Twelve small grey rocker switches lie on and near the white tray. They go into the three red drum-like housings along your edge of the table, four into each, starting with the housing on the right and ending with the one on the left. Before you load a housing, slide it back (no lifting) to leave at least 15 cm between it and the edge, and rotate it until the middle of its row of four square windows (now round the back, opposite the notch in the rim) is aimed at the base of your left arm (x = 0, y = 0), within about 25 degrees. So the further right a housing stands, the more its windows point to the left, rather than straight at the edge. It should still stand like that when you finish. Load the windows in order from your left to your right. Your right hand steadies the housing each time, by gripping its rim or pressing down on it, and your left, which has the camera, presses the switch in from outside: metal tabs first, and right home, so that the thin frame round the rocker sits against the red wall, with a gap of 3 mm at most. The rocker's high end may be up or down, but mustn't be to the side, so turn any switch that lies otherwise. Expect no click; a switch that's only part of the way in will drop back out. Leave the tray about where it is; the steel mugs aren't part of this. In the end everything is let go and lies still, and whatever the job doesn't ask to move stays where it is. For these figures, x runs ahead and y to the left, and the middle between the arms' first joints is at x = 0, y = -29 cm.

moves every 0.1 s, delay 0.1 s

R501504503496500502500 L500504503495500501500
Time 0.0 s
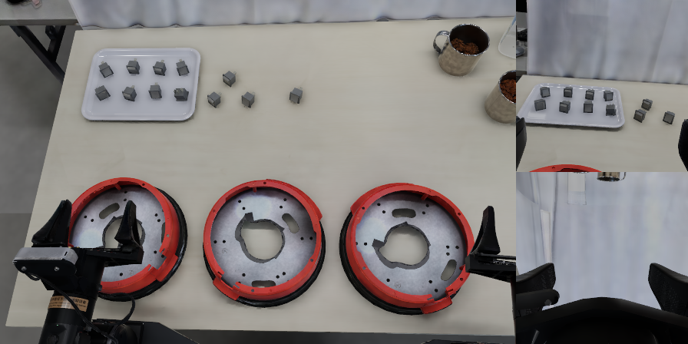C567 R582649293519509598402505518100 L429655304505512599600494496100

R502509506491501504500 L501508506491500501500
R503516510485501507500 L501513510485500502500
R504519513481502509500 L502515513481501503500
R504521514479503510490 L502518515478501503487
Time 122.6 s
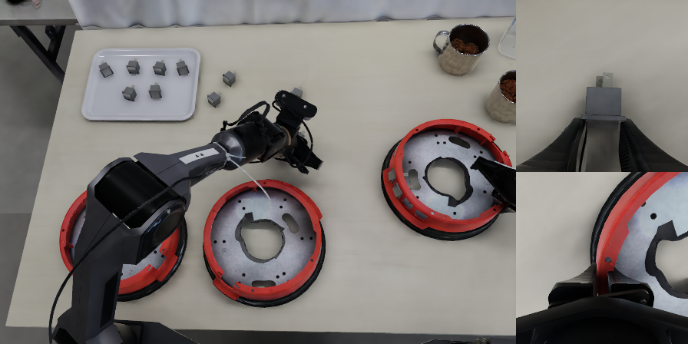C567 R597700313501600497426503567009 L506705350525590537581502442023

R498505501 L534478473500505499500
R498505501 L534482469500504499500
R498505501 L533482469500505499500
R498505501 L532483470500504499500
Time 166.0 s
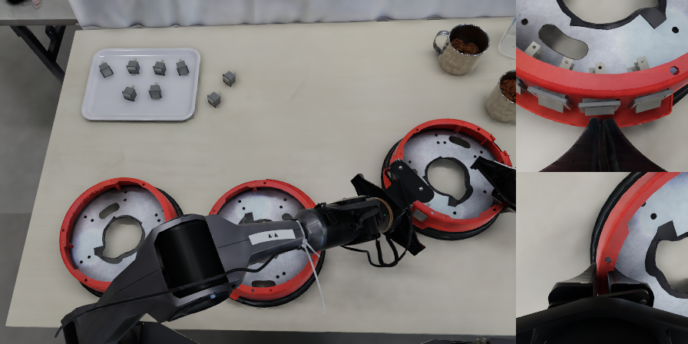C567 R597700313501600497426503567009 L554699312550580533556499417002

R498505501 L504506504
R498505501 L503506503
R498505501 L502505503
R498505501 L500504500
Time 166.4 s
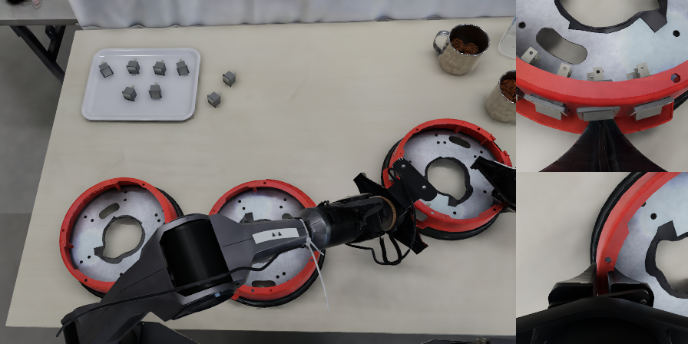C567 R597700313501600497426503567009 L554700313548581532556499417002

R498505501 L497503498
R498505501 L496503497
R498505501 L496503497
R498505501 L499501498
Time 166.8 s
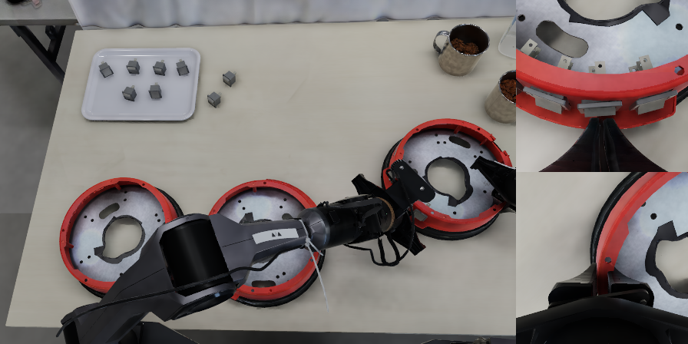C567 R597700313501600497426503567009 L553701312548582532557499418002

R498505501 L500499500
R498505501
R498505501
R498505501
R498505501
R498505501
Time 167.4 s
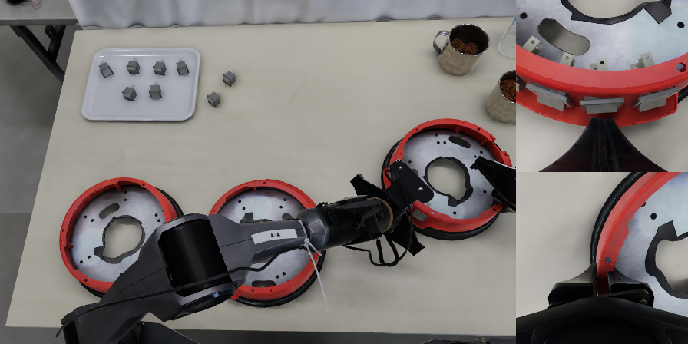C567 R597700313501600497426503567009 L553701312548582532557500418002

R498505501
R498505501
R498505501
R498505501
R498505501
R498505501 L496494500
R498505501 L492487500501500501500
R498505501 L481484508501499504524
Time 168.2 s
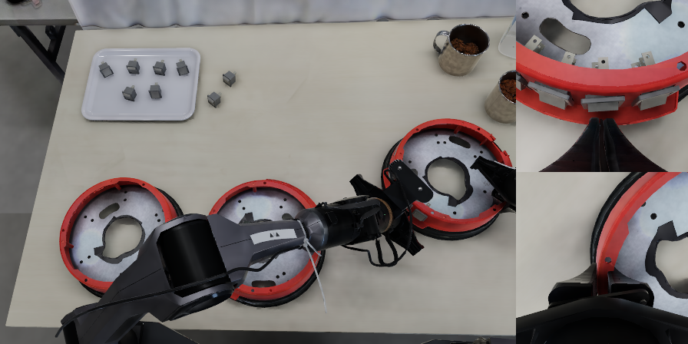C567 R597700313501600497426503567009 L552699312548581533557500418002

R498505501 L471485516501498507524
R498505501 L465489520501498510512
R498505501 L461493522500498511533
R498505501 L459495521499499511533
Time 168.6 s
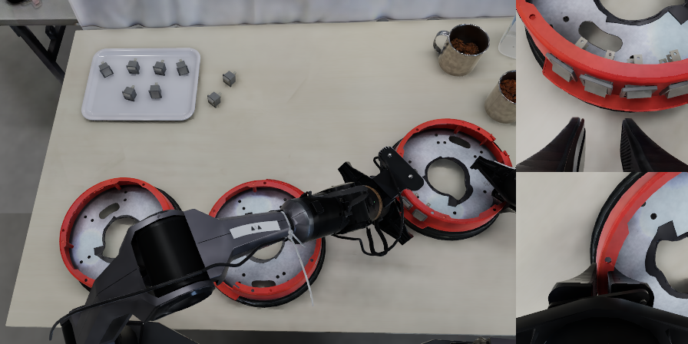C567 R597700313501600497426503567009 L543693318542584535558505419039

R498505501 L460497520498500511519
R498505501 L459497518498500511500
R498505501 L458498516497500512500
R498505501 L458498514497500511500
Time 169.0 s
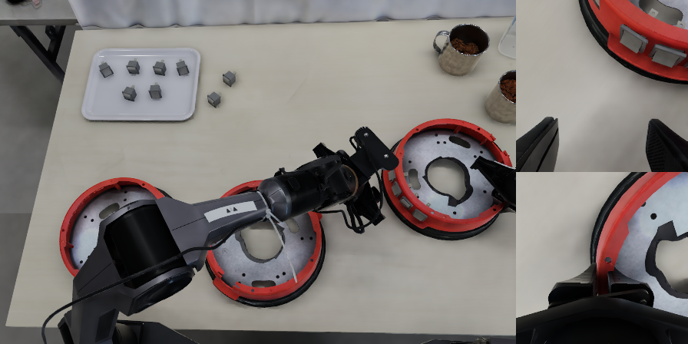C567 R597700313501600497426503567009 L530691325533588535558510419058

R498505501 L457498512496501511500
R498505501 L456498511495502511500
R498505501 L456498509494502511500
R498505501 L455497506493502510500
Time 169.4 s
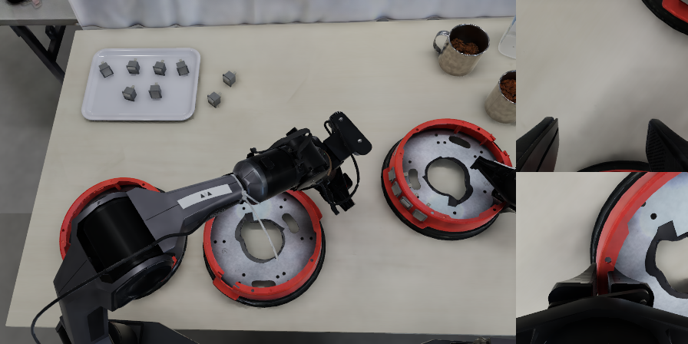C567 R597700313501600497426503567009 L517689329524592531556513418058

R498505501 L455497503492502510500
R498505501 L456497501492503509500
R498505501 L455497498491504508500
R498505501 L455497495490505508500
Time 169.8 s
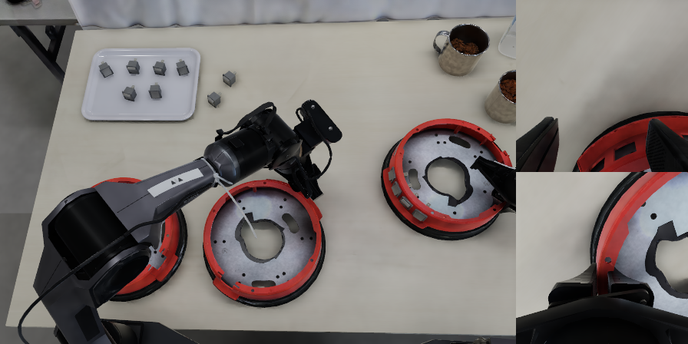C567 R597700313501600497426503567009 L502686331516596524553512416058

R498505501 L456497493490505508500
R498505501 L459498490489505506500
R498505501 L463500489489505505500
R498505501 L469501488490505503500
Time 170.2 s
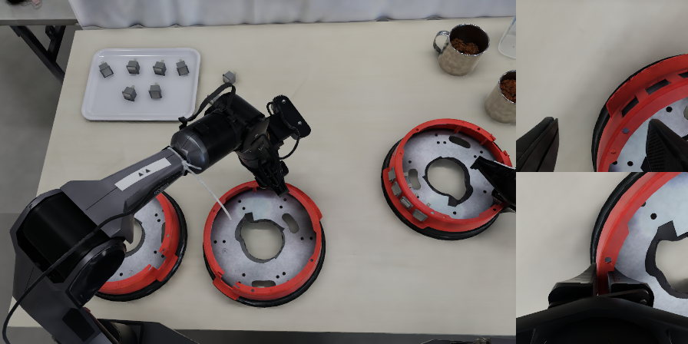C567 R597700313501600497426503567009 L488684330511598515549507413058

R498505501 L475502489491505503500
R498505501 L480502489493504502500
R498505501 L487502491494503502500
R498505501 L491505492495502501500
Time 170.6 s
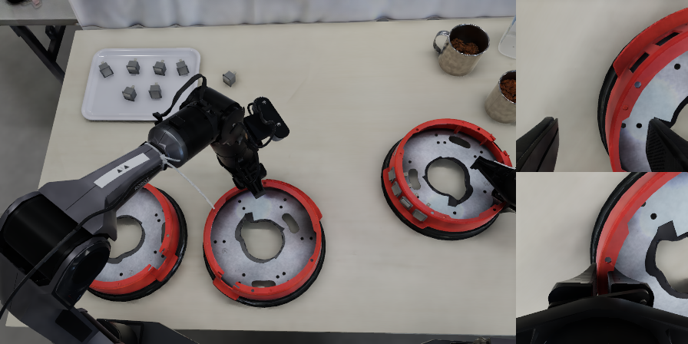C567 R597700313501600497426503567009 L482684328509599509546503411058

R498505501 L494507492495502501500
R498505501 L494509493496502500500
R498505501 L494509493496502500500
R498505501 L495510494496501500500
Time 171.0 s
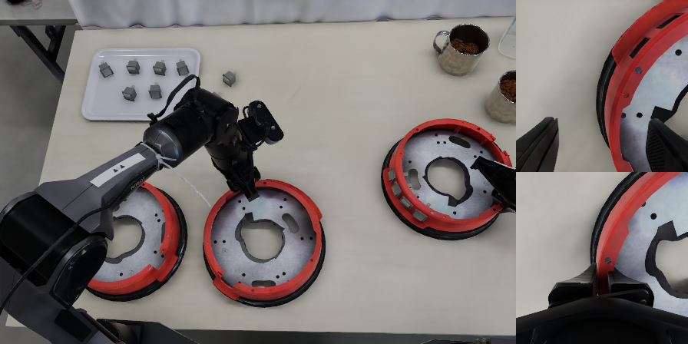C567 R597700313501600497426503567009 L479686327509599506545501411058

R498505501 L497509495497501500500
R498505501 L498507496
R498505501 L500505497
R498505501 L500503497
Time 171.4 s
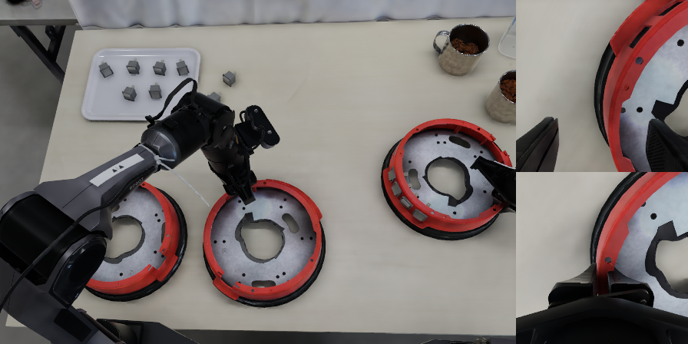C567 R597700313501600497426503567009 L478688326509600505544500410058

R498505501 L501503498
R498505501 L501503498
R498505501 L501503497
R498505501 L500503498
R498505501 L500502498
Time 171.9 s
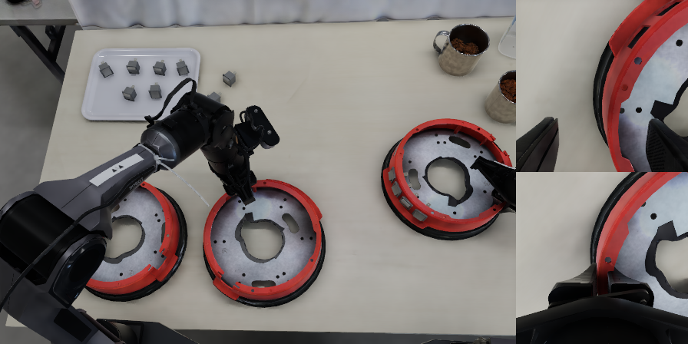C567 R597700313501600497426503567009 L478688326509599504544500410058

R498505501 L500502498
R498505501 L499502499
R498505501 L499502499
R498505501 L499502499
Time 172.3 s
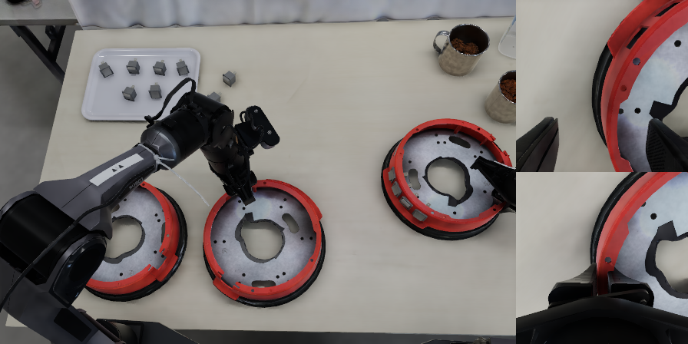C567 R597700313501600497426503567009 L478688326509599504544499410058

R498505501
R498505501
R498505501
R498505501
R498505501 L500514496
R498505501 L500529492
R498505501 L500526493
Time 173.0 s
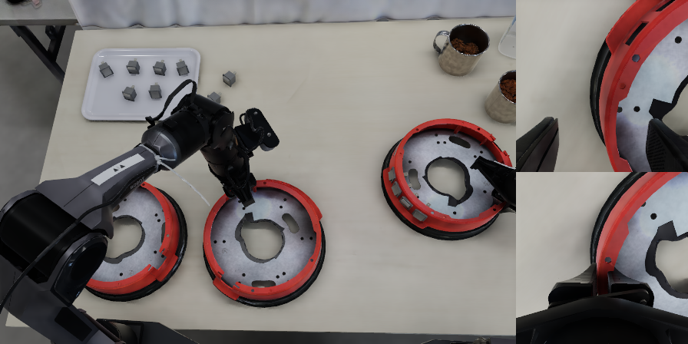C567 R597700313501600497426503567009 L477692324508600502544498410058

R498505501 L502524498501501499495
R498505501 L504522500501501499495
R498505501 L504518501501501499492
R498505501 L503514500501501499492
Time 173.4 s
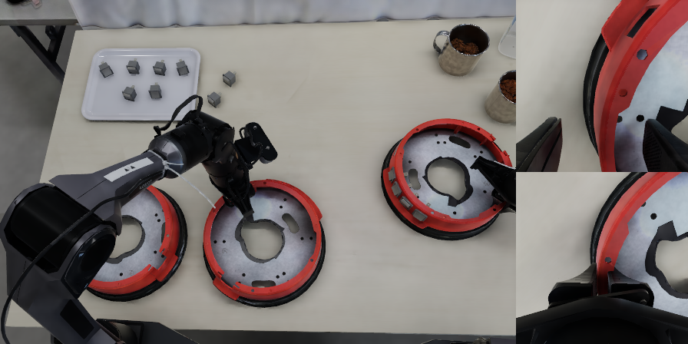C567 R597700313501600497426503567009 L477700323508600502544498410051

R498505501 L503507501502501499492
R498505501 L503502501502501499492
R498505501 L503500501501500499492
R498505501 L503500500501500500492
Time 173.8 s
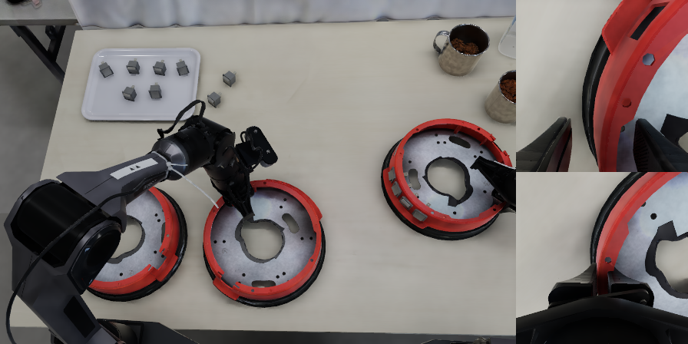C567 R597700313501600497426503567009 L477701323509600502544498410039

R498505501 L503500500501501500492
R498505501 L503500500501501500492
R498505501 L502500500501501500492
R498505501 L501500500501500500492
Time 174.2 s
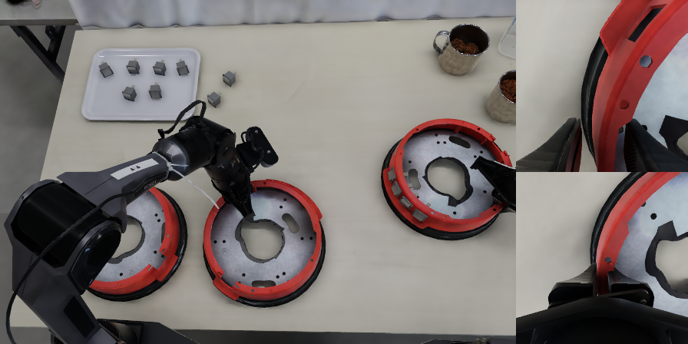C567 R597700313501600497426503567009 L478701323509600503544498410027

R498505501 L501500500500500500492
R498505501 L500500500500500500492
R498505501 L499500500500500500492
R498505501 L500500500500500500492
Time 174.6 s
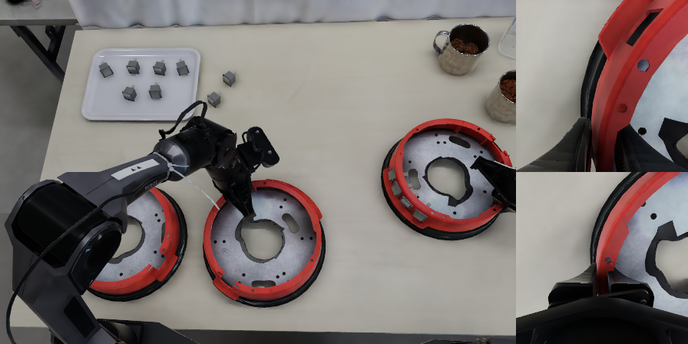C567 R597700313501600497426503567009 L478701323509600503543499410015

R498505501 L500500500500500500494
R498505501 L500500500500500500495
R498505501 L500500500500500500495
R498505501 L500500500500500500495
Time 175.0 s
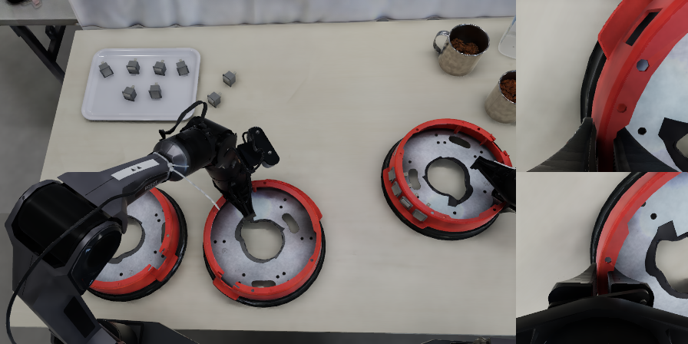C567 R597700313501600497426503567009 L478701323509600503542499409010

R498505501 L499500500500498500495
R498505501 L499500507500490500506
R498505501 L499500514500482500500
R498505501 L498500519500476500500
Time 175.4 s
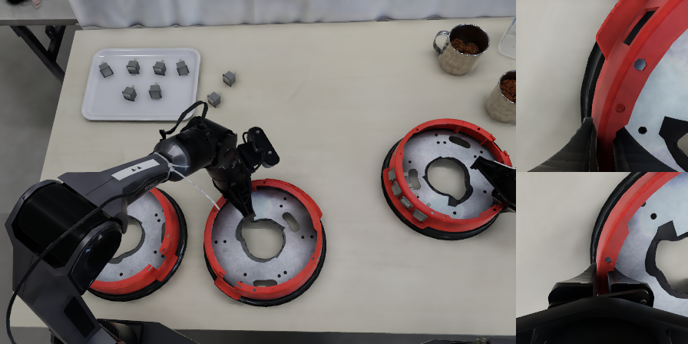C567 R597700313501600497426503567009 L478701324508600504547499412009

R498505501 L499500521500473499500
R498505501 L498499521500473499500
R498505501 L498499520501473499500
R498505501 L498500517501473499500
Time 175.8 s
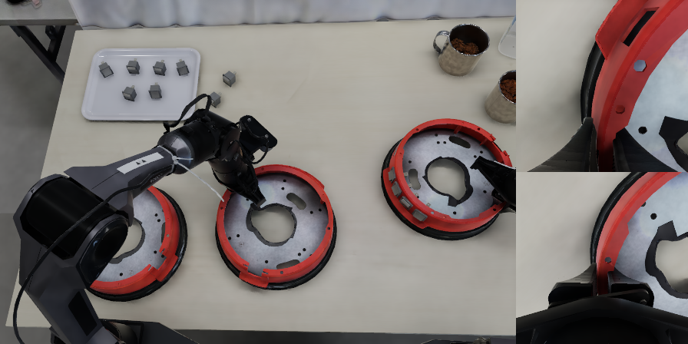C567 R597700313501600497426503567009 L478701328507600505569499428009

R498505501 L497500515501473499500
R498505501 L498500512501473499500
R498505501 L499500510501473499500
R498505501 L499500508501473500500
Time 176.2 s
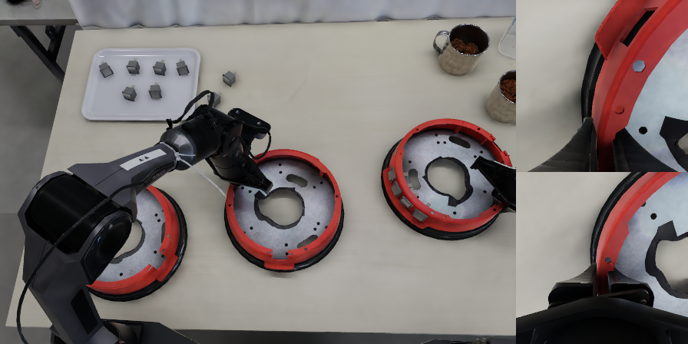C567 R597700313501600497426503567009 L477702331504600507586500449009

R498505501 L500500505501473500500
R498505501 L501500503501473500500
R498505501 L502500500501474500500
R498505501 L503500497501474500500
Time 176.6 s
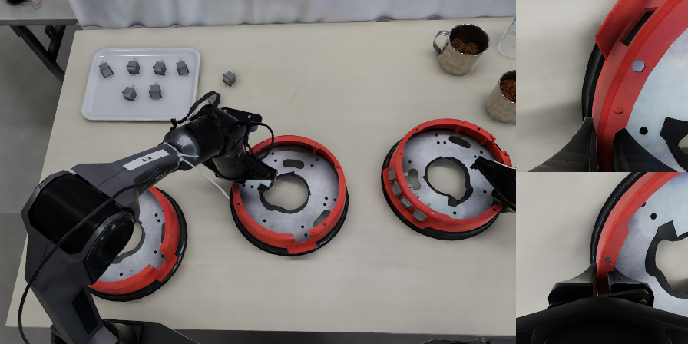C567 R597700313501600497426503567009 L477702331501600509597501475009

R498505501 L503500495501474500500
R498505501 L504500493500474500500
R498505501 L504500490500474500500
R498505501 L502500486500474500500
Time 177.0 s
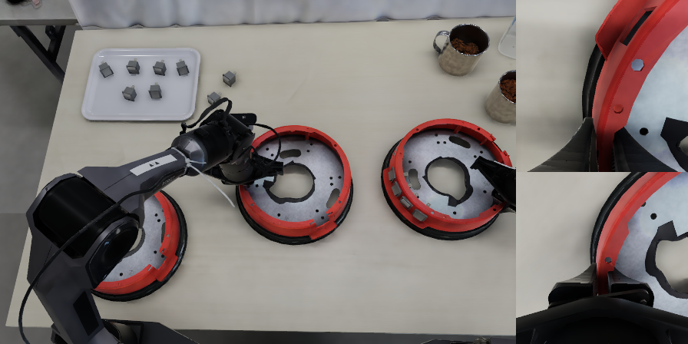C567 R597700313501600497426503567009 L479702329498599510600502502009

R498505501 L501500482500474500500
R498505501 L499500486500481500500
R498505501 L499500486500483500500
R498505501 L500500487500484501500
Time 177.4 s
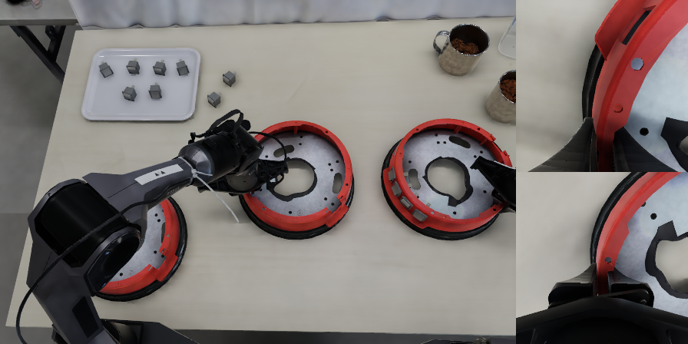C567 R597700313501600497426503567009 L480702325496599510597502525009

R498505501 L501499486500484501500
R498505501 L500499490499489501500
R498505501 L500499491499490500500
R498505501 L500499491499490500500
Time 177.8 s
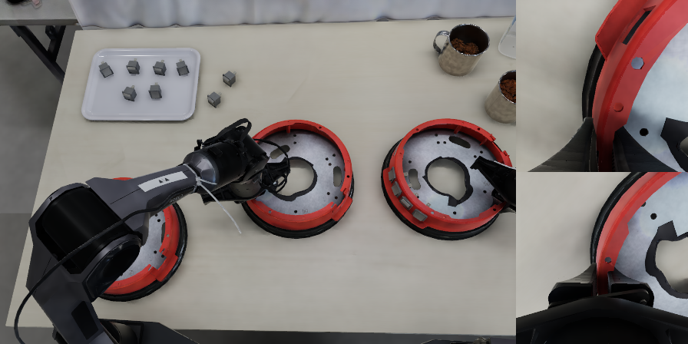C567 R597700313501600497426503567009 L481702322494599511593501537009

R498505501 L501499489499489500500
R498505501 L501499488499488501500
R498505501 L501499489499490501500
R498505501 L500499492499493501500
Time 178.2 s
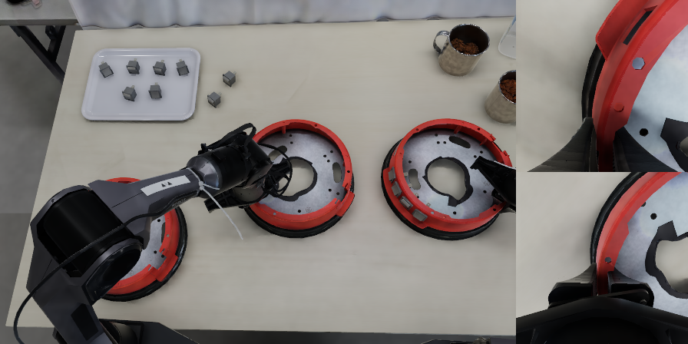C567 R597700313501600497426503567009 L483702319493599510588501548009

R498505501 L498499495499496501500
R498505501 L497499497
R498505501 L497499497
R498505501 L497499497
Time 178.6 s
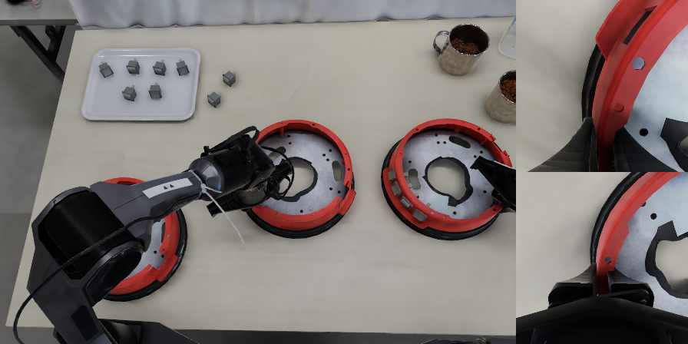C567 R597700313501600497426503567009 L483702319493599510587501550009

R498505501 L497499497
R498505501 L497499498
R498505501 L497499498
R498505501 L497499499
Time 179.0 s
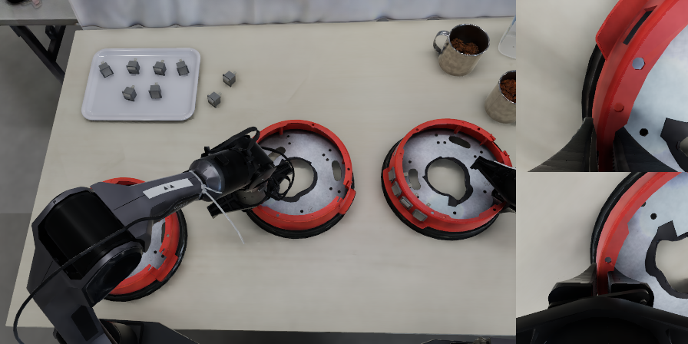C567 R597700313501600497426503567009 L483702319493599510586501550009

R498505501 L498499499
R498505501 L498499499
R498505501
R498505501
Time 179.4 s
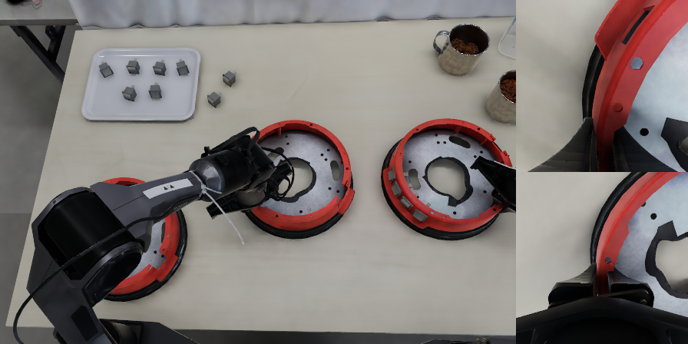C567 R597700313501600497426503567009 L482702318492599509586502551009

R498505501
R498505501
R498505501
R498505501 L500500501501501500540
R498505501 L500500501501501500540
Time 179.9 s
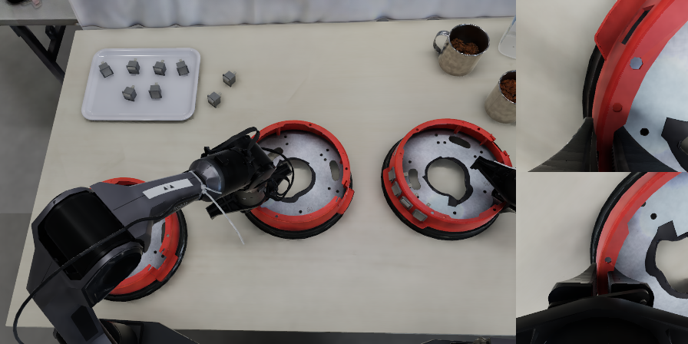C567 R597700313501600497426503567009 L482702318491599509586503551022

R498505501 L502500502501501499528
R498505501 L503500503501501498508
R498505501 L503500503
R498505501 L503500503
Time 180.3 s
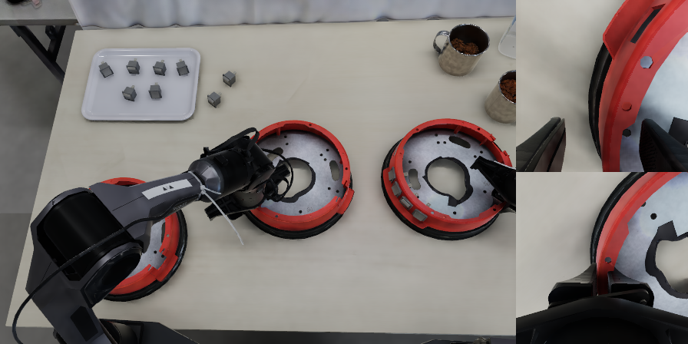C567 R597700313501600497426503567009 L481702317491599508586503551049

R498505501 L503500501
R498505501 L503489501
R498505501 L503477502501502500500
R498505501 L503466508500509500506
R498505501 L502459514499515500506
